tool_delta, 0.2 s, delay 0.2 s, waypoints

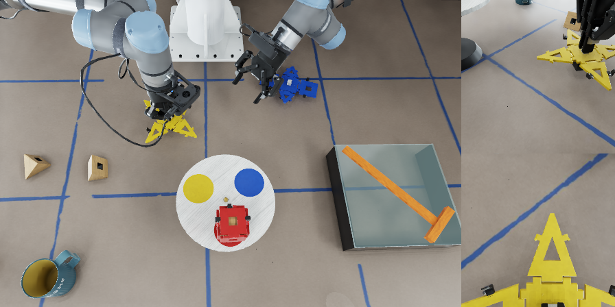R -142 737 452, 0 100 0, -59 0 -81, 12. L 75 731 529, -53 71 -47, -67 0 74, 88. Camera 819, 4 91 41, 100 -5 0

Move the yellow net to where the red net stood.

R602456517500500522488 L500500500501500500500
